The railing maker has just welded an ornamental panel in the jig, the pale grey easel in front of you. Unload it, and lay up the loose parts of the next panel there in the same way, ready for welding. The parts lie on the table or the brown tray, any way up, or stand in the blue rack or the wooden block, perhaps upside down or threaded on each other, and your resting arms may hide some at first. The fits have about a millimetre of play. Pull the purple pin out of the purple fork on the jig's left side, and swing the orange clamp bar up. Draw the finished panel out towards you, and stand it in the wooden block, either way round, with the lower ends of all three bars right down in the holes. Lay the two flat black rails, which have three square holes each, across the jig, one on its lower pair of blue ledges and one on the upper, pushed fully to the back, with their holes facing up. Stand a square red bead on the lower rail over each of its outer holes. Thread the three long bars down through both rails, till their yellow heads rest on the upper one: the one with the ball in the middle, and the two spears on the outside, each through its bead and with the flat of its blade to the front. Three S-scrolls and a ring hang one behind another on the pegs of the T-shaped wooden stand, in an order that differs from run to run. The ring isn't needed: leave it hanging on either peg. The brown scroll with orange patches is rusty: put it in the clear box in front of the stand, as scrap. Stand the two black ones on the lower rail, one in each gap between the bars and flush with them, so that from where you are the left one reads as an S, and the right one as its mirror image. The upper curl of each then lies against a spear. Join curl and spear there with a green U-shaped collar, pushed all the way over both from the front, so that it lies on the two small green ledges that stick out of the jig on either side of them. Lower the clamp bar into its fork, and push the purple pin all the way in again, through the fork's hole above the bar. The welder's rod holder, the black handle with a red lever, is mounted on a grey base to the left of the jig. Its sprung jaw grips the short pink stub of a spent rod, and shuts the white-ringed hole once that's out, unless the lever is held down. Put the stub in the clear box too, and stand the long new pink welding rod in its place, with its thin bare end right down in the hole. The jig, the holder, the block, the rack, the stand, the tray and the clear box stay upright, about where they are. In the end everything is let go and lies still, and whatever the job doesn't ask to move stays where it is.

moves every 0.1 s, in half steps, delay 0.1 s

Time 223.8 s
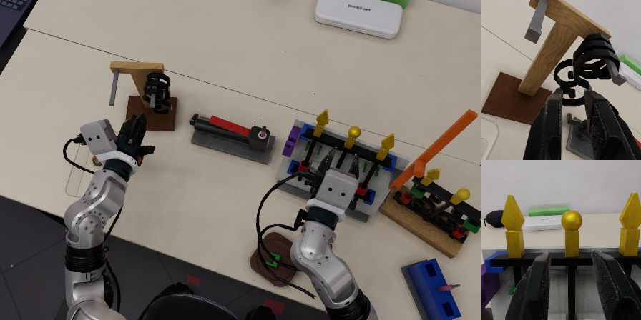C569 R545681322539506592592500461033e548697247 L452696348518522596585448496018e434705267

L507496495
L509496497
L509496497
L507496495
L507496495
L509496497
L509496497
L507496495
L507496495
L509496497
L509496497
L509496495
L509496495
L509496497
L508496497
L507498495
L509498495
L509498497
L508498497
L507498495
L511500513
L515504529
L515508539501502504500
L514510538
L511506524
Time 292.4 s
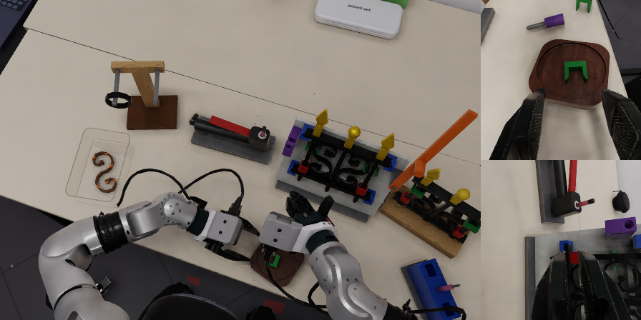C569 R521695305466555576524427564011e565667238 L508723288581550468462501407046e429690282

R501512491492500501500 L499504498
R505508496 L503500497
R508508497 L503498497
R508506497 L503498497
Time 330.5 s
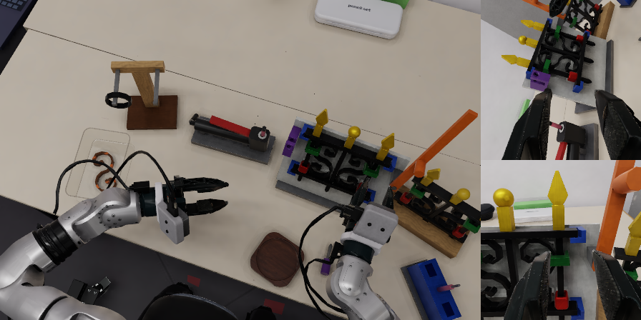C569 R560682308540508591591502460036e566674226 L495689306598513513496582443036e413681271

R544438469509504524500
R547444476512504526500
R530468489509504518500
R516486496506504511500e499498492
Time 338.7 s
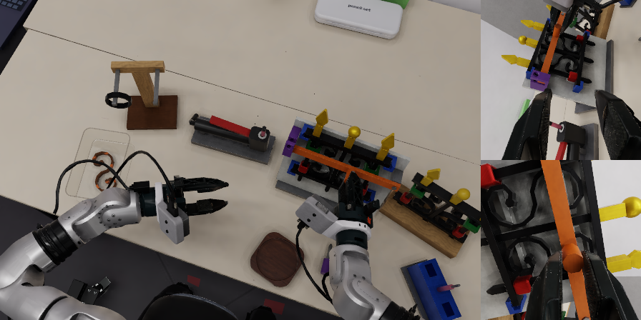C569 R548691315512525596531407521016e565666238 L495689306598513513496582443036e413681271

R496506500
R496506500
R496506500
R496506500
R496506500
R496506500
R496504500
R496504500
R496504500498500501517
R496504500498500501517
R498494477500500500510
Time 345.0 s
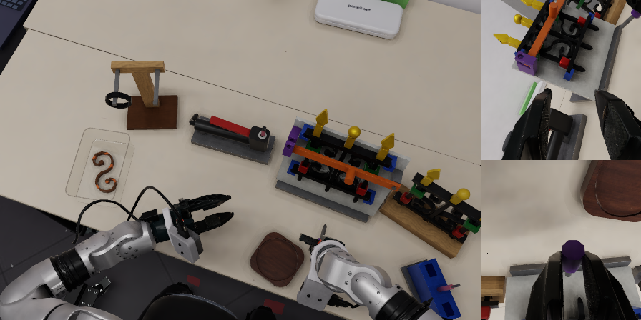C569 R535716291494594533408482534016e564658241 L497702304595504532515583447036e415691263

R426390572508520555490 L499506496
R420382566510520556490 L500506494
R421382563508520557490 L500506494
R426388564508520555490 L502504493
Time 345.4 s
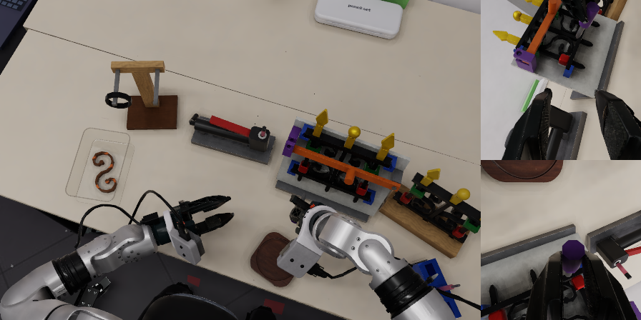C569 R522699303470587538422454542016e561655247 L497702305594504533515583447036e415692262

R446396556509520552490 L502504493
R465400549511520547490e492502514 L502504493
R488432543510514533490e494508513 L502504493
R498462541507508519490 L502504493
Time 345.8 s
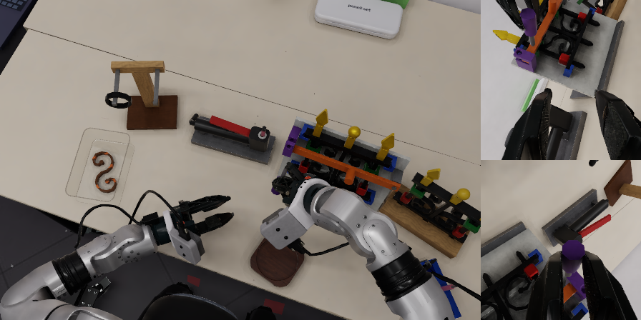C569 R515686311454576545440436548016e559655250 L497703305594504533515583447036e415692262

R504480528505504509490 L502502495
R502484516504502505490 L502502495
R501482508 L502502495
R498482505 L502502495
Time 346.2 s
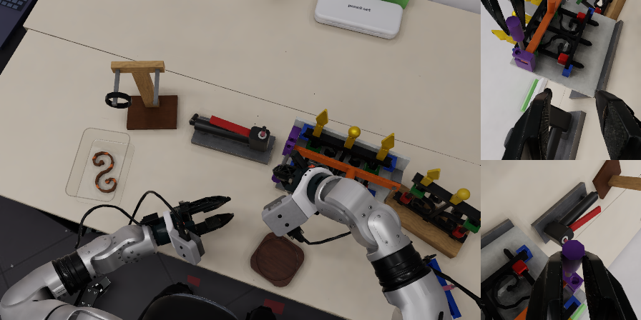C569 R516686314453575546443434549016e558656252 L497703304594505533515583447036e415692262

R498482505 L502502495
R496482506 L502500495
R498482505 L500500496
R498482505505500502490 L502500495
R498482505505500502490 L502500495
R498482505505500502490 L502500495
R496482506506500504490 L500500496
R496482506506500504490 L500500496
R496482506506500504490
R495482504
R495482504
R497486503
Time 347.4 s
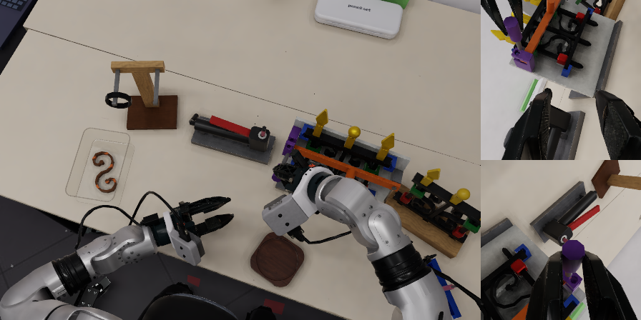C569 R516685314453575547443434548016e558656252 L497703304594505533515583446036e415692262

R499486503
R499488503
R500488504
R497488503
R497488503
R498488505
R497488503
R497488503
R497488503
R498488505501498504490
R496488506500498504490
R499492509
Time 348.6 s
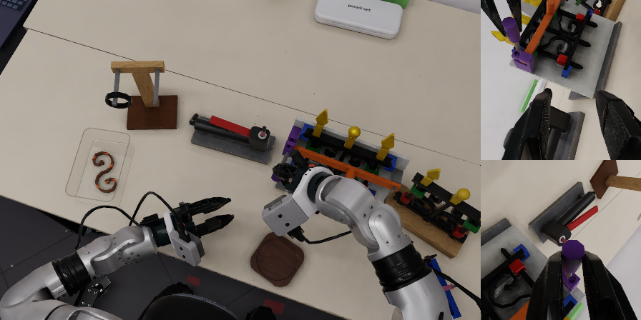C569 R516685315452574547443433548016e558656252 L497703304594504533515583446036e415692262

R501494508
R500494506
R499494503
R498494501
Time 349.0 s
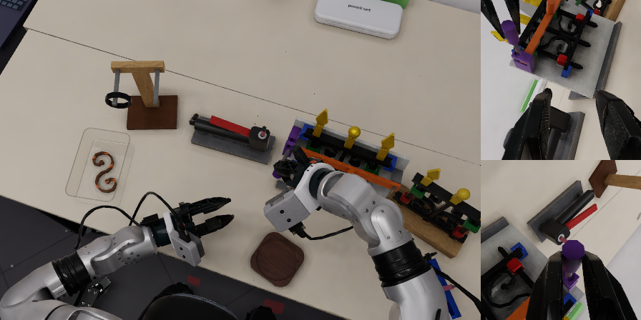C569 R516685316452574546444433548016e557656253 L497703304594505533515583446036e415692262

R498494501
R498494501
R498494501
R498494501
R498494501
R498494501
R498494501
R496494501
R496496501
R498496501
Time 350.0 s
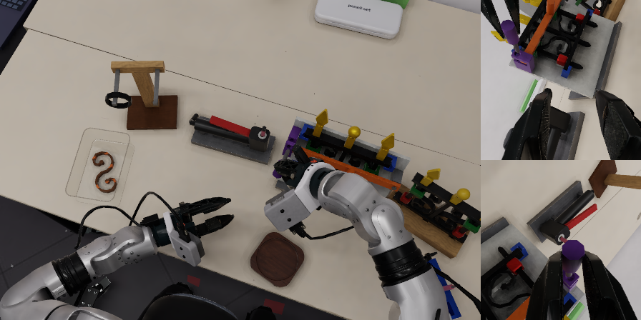C569 R516685316451574546444433549016e557656253 L497703304594505533515583446036e415692262

R498496501
R498496501
R498496501
R498496501
R498496501
R498496501
R498496501
R498496501
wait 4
R500500500
R503502501
R504502505
R506504511
R507506512
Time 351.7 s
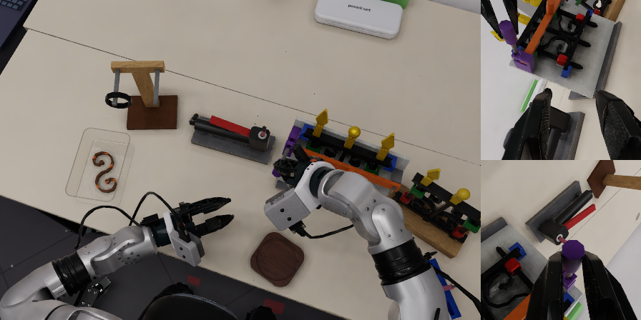C569 R516684316451574546444432548015e557656254 L497703304594504533515583446036e415692262

R509508514
R511510513
R511510513
R500500500500500500490
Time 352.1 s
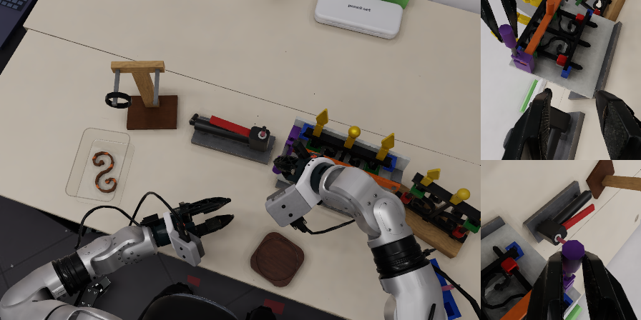C569 R516684318450574545443432547015e556657255 L497703304594504533515583446036e415692262

R500500500
hold
hold
hold
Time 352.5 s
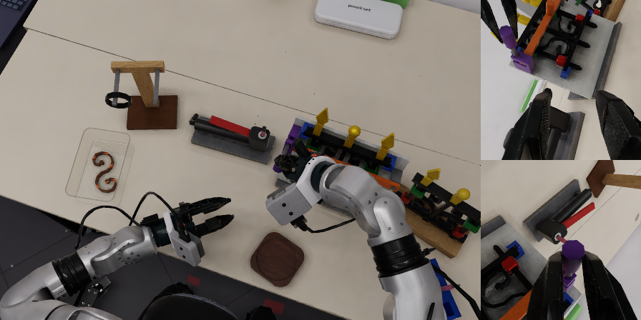C569 R516685318450574546444432548015e556657255 L497703304594504533515583446036e415692262

hold
R498498494
R497494491
R495492487
R499498492
R502504495500502500490
R504506499499504498490
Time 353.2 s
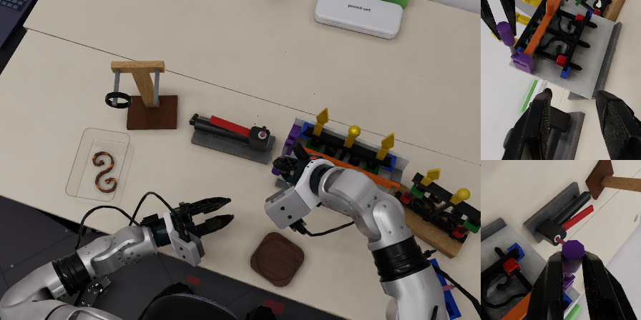C569 R515684316450574545443432547015e557656254 L497703304594504533515583446036e415692262

R504510500
R505512502
R505512502501504497490
R505512502
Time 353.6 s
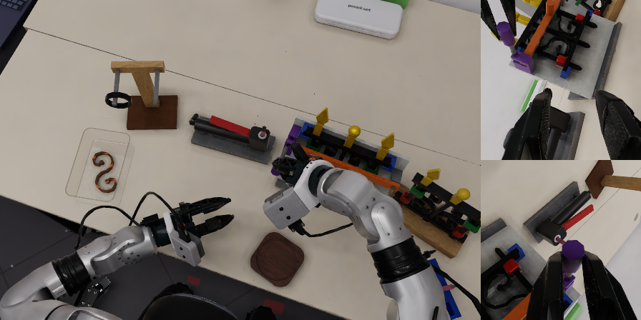C569 R515684317451573547444432548015e557656254 L497703304594504533515583446036e415692262

R504510500
R506510500
R506510500
R506508500
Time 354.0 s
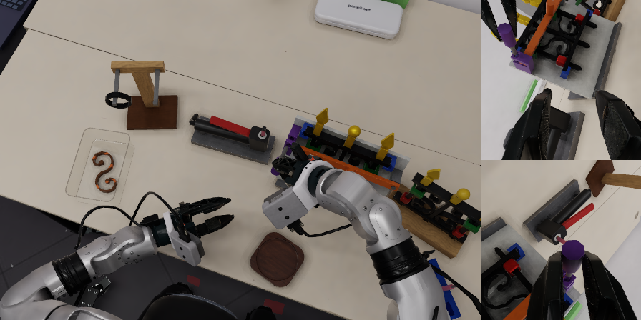C569 R515684317451573547444432548015e557656254 L497703304594504533515583446036e415692262

R506508500
R506508498
R506508498
R504508499
R504508500
R506508500
R504508500
R504508500
R504508500
R504508499
R504508499
R504508499
R504508500
R504508500
R504508500
R504508499
R504508499
R504508499
R504508500
R504508500
R504506500
R504506499
R504508500
R504508500
R506510504
R506510511
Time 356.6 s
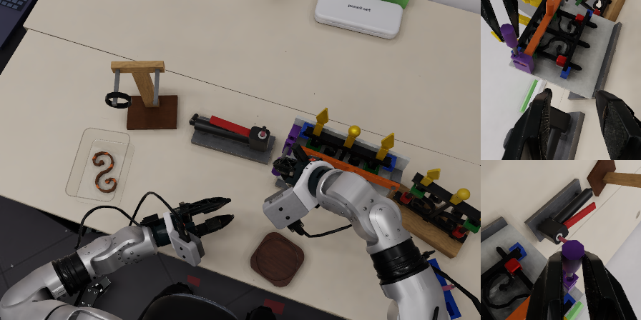C569 R516685317451574547444432548015e557656254 L497703304594504533515583446036e415692262

R509512514
R509512514
R509512514
R500500500500500500490
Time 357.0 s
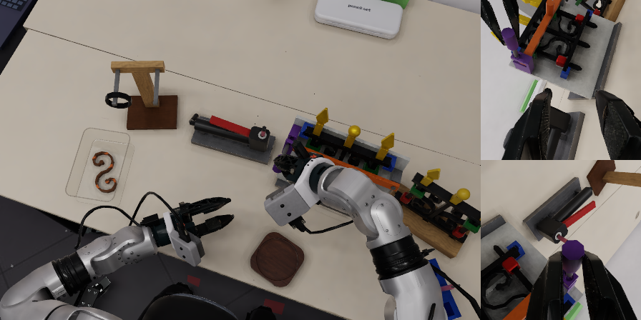C569 R517686319452573548444432548015e556657255 L497703304594504533515583446036e415692262

R500500500
hold
hold
hold
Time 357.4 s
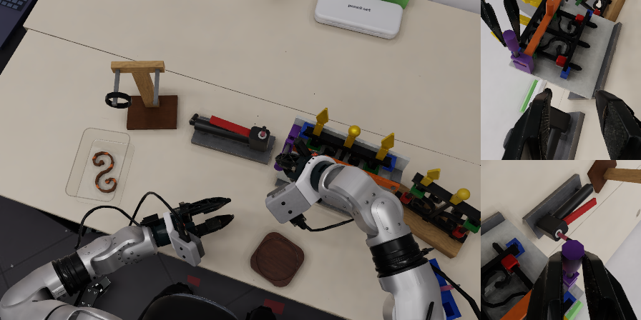C569 R517686319452573548444432548015e556657255 L497703304594504533515583446036e415692262

hold
R499502498496502501490
R499504498494502502490
R501506504
R505508509
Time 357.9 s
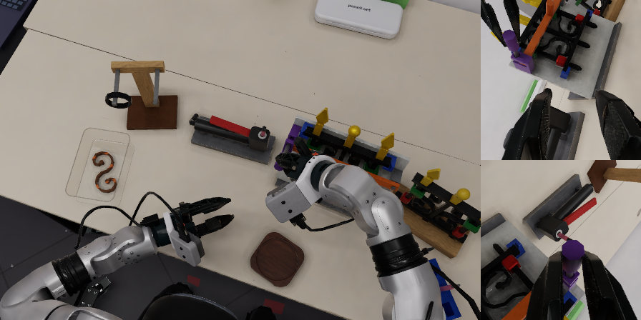C569 R517686320451573547446432549015e555657256 L497703304594504533515583446036e415692262

R506508511
R506510511
R506510511
R509510512
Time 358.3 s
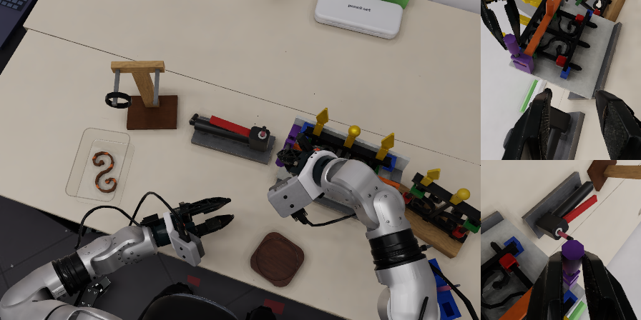C569 R518686322451574547446432550015e554658258 L497703304594504533515583446036e415692262

R509512512
R509510512
R507510512
R507510512
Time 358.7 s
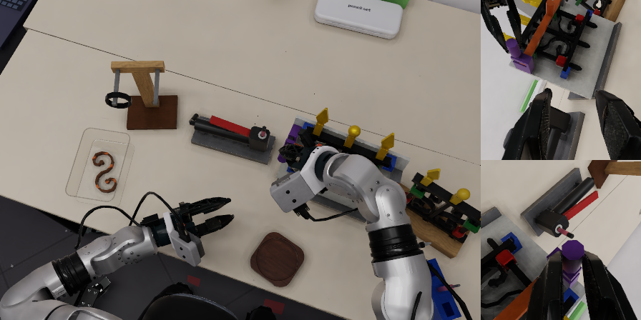C569 R519687324451573547446432550015e553658259 L497703304594504533515583446036e415692262

R505508507
R503506501
R502506499
R502506499
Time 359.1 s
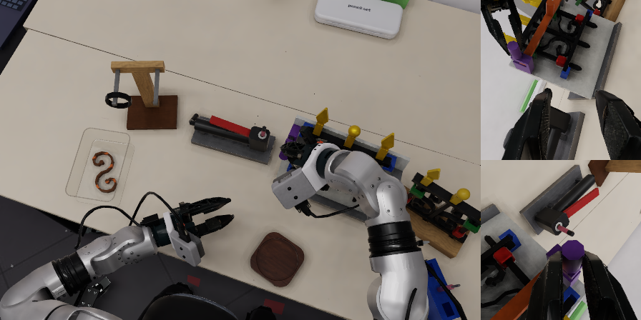C569 R519688325451574546446432550016e552659260 L497703304594504533515583446036e415692262

R502506499
R500506500
R500506500
R502506499
R502506499
R500500500500500500490
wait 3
R500500500500500500522 L508502523486494490500
R500500500500500500522 L514504544472488481500
R509482490500500500515 L518510572454480472500
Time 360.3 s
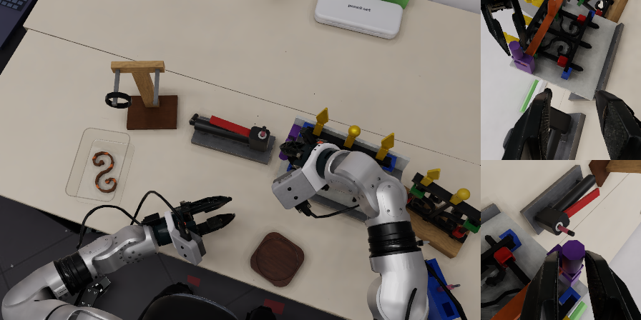C569 R519688325451574546446432550034e552658260 L498702307594501535521579442036e417694263

R518464480 L519516585443474468500
R535464468495506508500 L520520595435470462494
R543474461491512516500 L520526601432468461495
R560490448483526530500 L519526602432470461500
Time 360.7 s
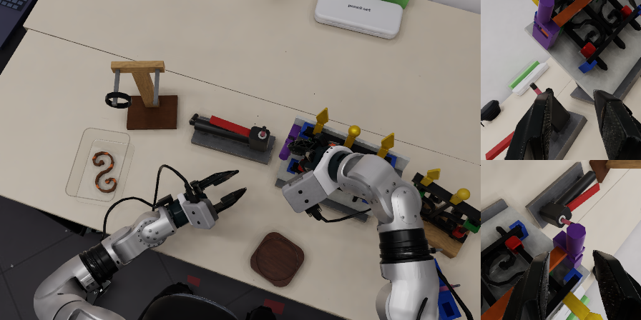C569 R526683321451573547450432554036e556657255 L503705322586496551546547425031e427701267

R574504441475534537500 L518524600433470463500
R589508431470544545500 L516520588441474467500
R598508425469548550500 L515518575448478470500
R606510418471556553500 L507512547468486482500
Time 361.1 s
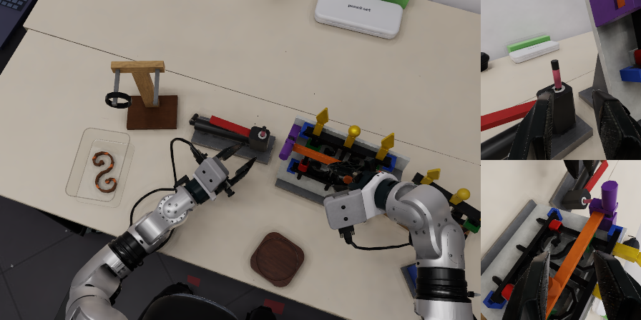C569 R544685309448569550485435575036e563658241 L506708337576499565565507424031e438704271

R605512416473558553500 L502504523485492493500
R598512406474560550494 L502498506
R590516396476560550494 L507492502
R576522382471562547500 L508488499
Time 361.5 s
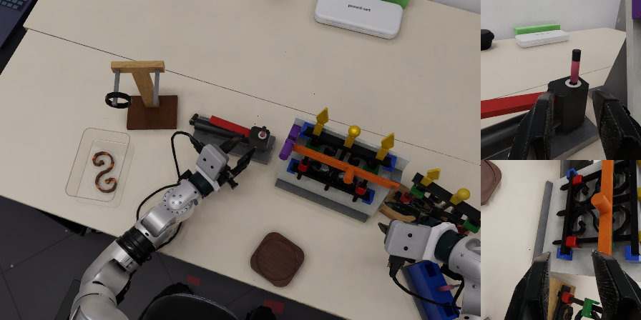C569 R564689291450563559534451581031e565657225 L505711340573503568568500427031e440705272

R563524376469562548500 L508488499
R559528376464564546500 L508488499
R559534378461568544500 L508490499
R571542397463570537500 L508490499
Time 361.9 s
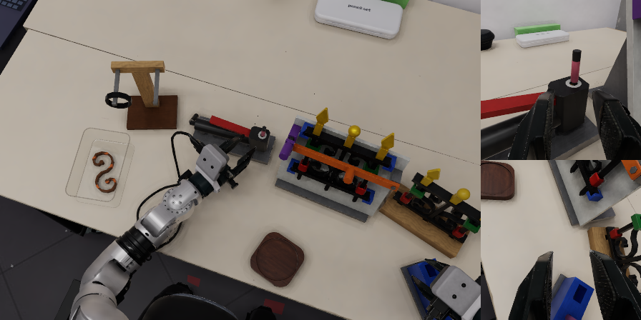C569 R576693270458564564572481566030e563652213 L506711340573503568568500427031e440705272

R581550413463574533500 L508490499
R588552457477566517500 L508490499
R588552489487558505500 L508490499
R561536499493536498500 L508490499
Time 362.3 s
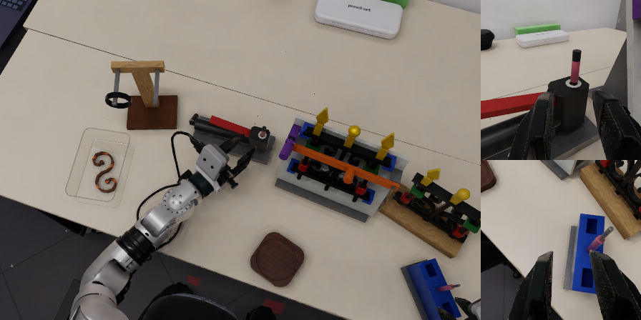C569 R588702262473568568593500537030e562652211 L506710340573503568568500427031e441705272

R536516489492520496500 L506490500
R517506483495510498500 L504494500
R510504486495506498500 L504496499
R508504486495504498500 L504496499
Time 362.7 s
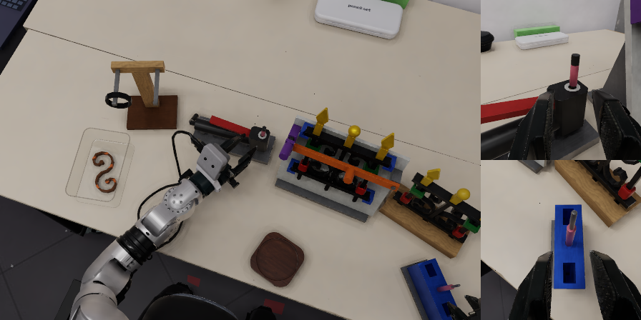C569 R592703263479569569595500530030e563654213 L506710340573502568568500427031e441704273

R507504485496504500500 L502496499
R509504484495504498500 L504496499
R508502486 L504496499
R508504486 L502498499
R507504485 L504498499
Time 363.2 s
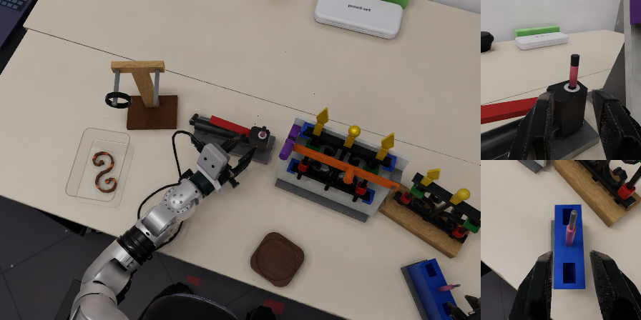C569 R592704263479569569595500530030e563654213 L506710340573502568568500427031e441704273

R508502486 L504498499
R508502486 L502498499
R508502486
R508502486
R508502486
R508502486
R508502486
R507504489
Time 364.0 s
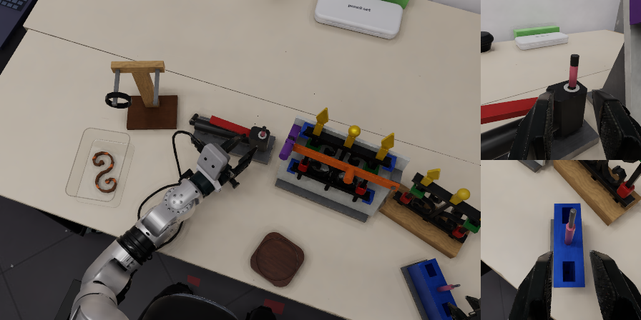C569 R592703262479570568596500529030e563653213 L506710340573502568568500427031e441704273

R505502492
R504502494
R502502495
R502502495
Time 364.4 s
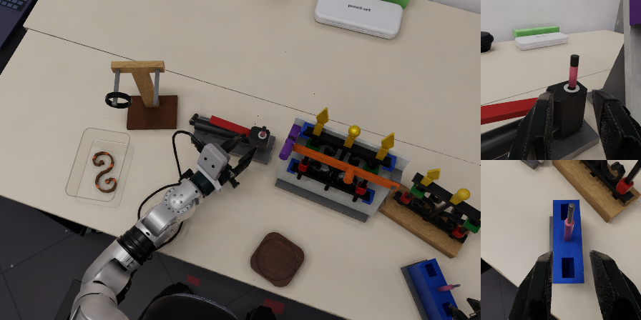C569 R592704262480571568596499529030e563653213 L506709340573502568568500427031e442704273

R502502495
R502502495
R502502495
R502500495 L514496510504502499500
L525496516506502498500
L519502516
L512510515505500502500
L514506514
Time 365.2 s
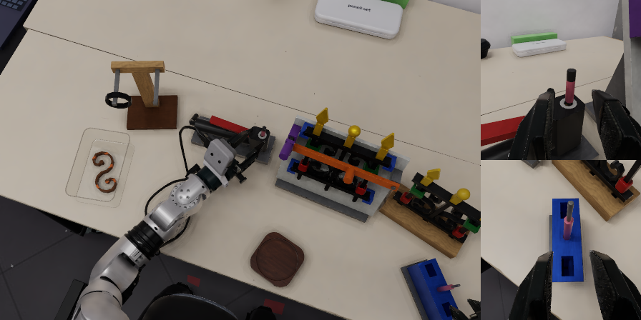C569 R593704261480571568596499529030e563653212 L510708342574498567567500426031e445704275

L516506513
L511506513503500503500
L507506508
L507506508
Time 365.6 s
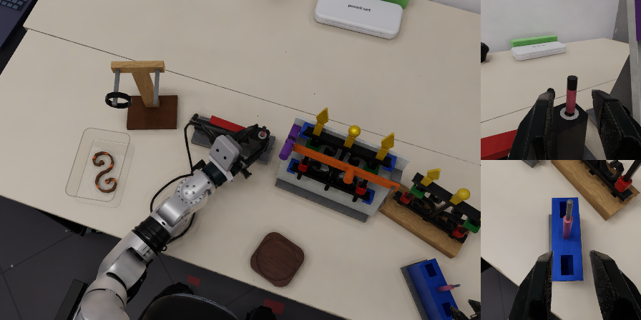C569 R593704261481571568596499528030e563653212 L513708345574497567567501426031e448703277

L510504509
L510504509
L504504505
L501504502
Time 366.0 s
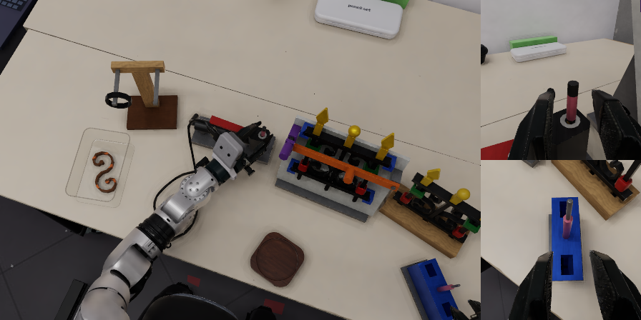C569 R593704261481571568596499528030e563653212 L514708346574497567567502426031e450702278

L501502502501500502469
L499504503501498502469
L499504503501498502484
L501502502501500502493
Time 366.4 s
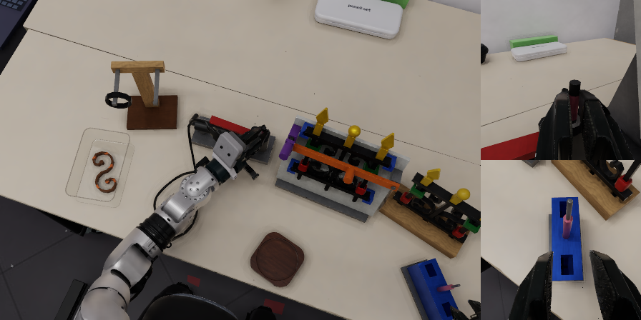C569 R593704261481571568596499528030e563653212 L514708346574497567567502426008e450702278

L502504499501500502493
L500504500501500502494
L499482503
L497462503498498501494
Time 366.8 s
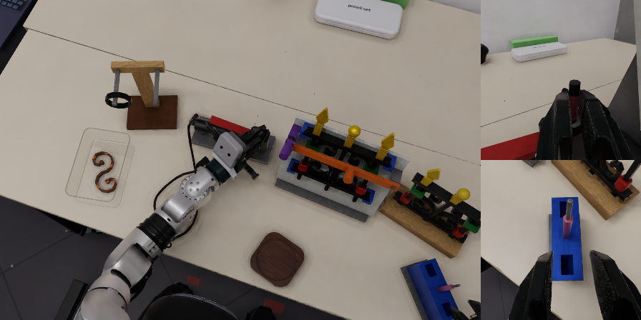C569 R593704261481571568596499528030e563653212 L514708346574497567567502426008e450702278

L498444501
L498430501
L473444497497506503494
L447458494492514512494
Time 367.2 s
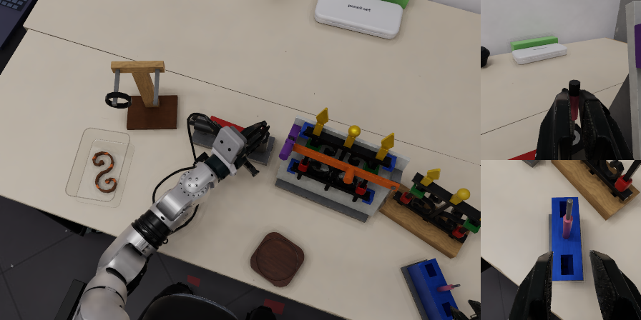C569 R593704261481571568596499528030e563653212 L513699346574499567567503426008e444700279

L415484483484524527493
L400498471479530535494
L378510464476530551494
L370520459474530561494
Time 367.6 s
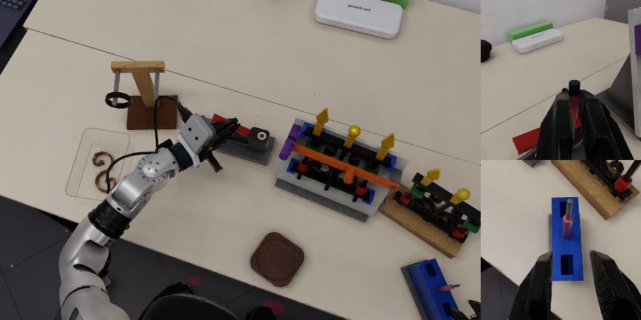C569 R593704261481571568596499528030e563653212 L494698342581523553553510416008e430690280

L359532460467518568494
L355538464463508567494
L350536470457498563493
L346538476454492560494
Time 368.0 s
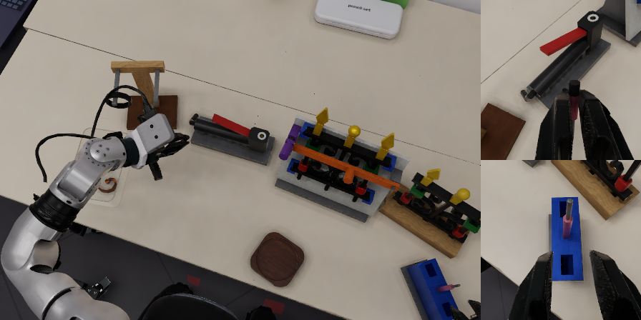C569 R593704261481571568596499528030e563653212 L470703334569564535538510408008e418675279

L338542483453490558494
L333546481455490557494
L346546476463496556494
L358544474473502553494
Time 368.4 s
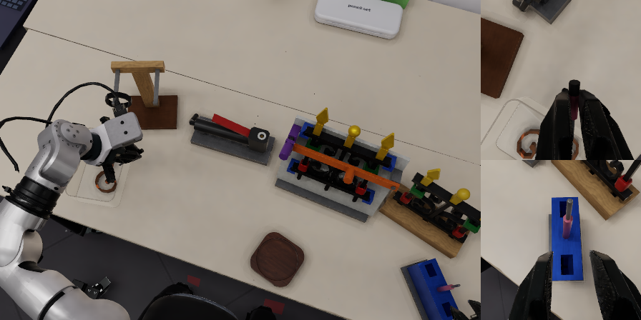C569 R593704261481571568596499528030e563653212 L445709330542589516537500407008e417666280

L398548483484504538494
L431554492492500524494
L461562498499498513494
L475566503500496506494
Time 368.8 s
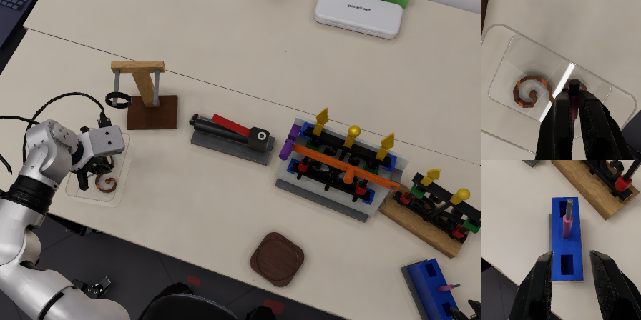C569 R593704261481571568596499528030e563653212 L434719326528596506531497405008e417667280

L481552507503494503494
L480536510503492503494
L479516508503492503494
L481506507503494503494
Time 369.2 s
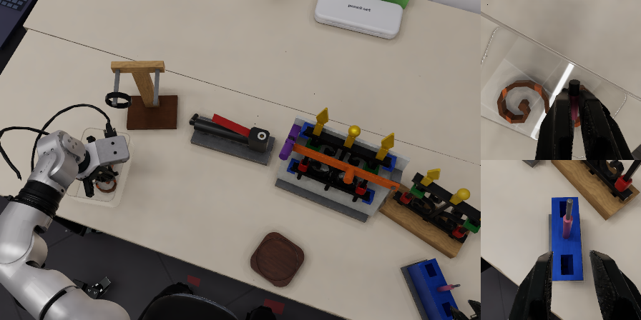C569 R593704261481571568596499528030e563653212 L434727327528596506531497405008e417671280

L481500505501494504494
L481498505501494504494
L480498503501494504494
L482498504501494504494
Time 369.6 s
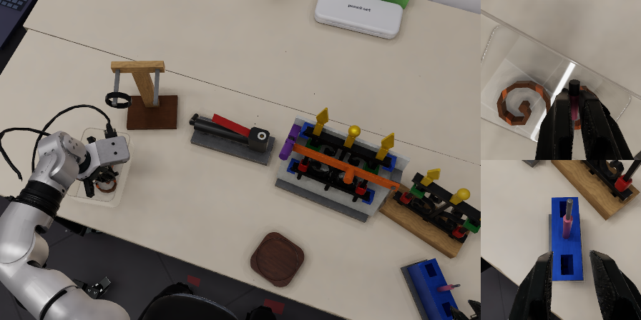C569 R593704261481571568596499528030e563653212 L434728327527596507531498405008e417671280

L482498504501494504494
L481498505501492504494
L482496504501492504494
L482496504501492504494
L482496504501494502494
L482496504503494501494
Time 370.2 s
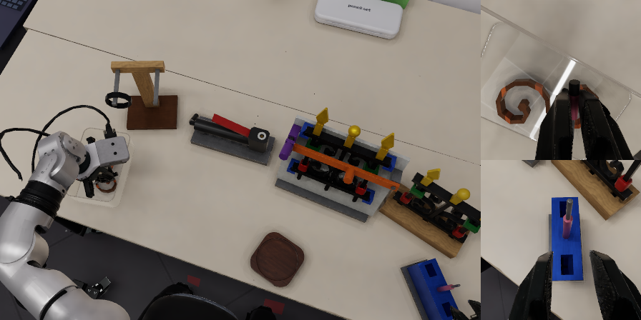C569 R593704261481571568596499528030e563653212 L433728327527596507532497405008e417672280

L483496506503494503494
L485496506503494503494
L483494506503492503494
L483494506503494501494
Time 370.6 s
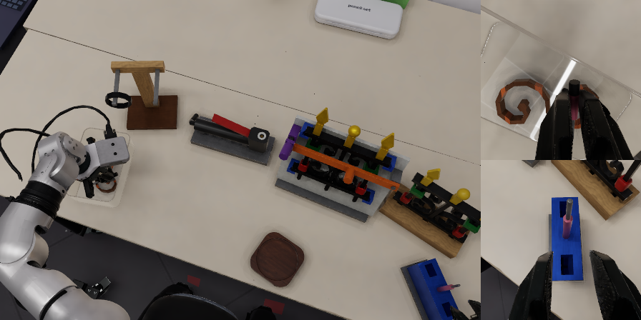C569 R593704261481571568596499528030e563653212 L433728327527596507531498405008e417672280

L482494504501492502494
L481496505501492502494
L482496504501492502494
L483494506503494501494
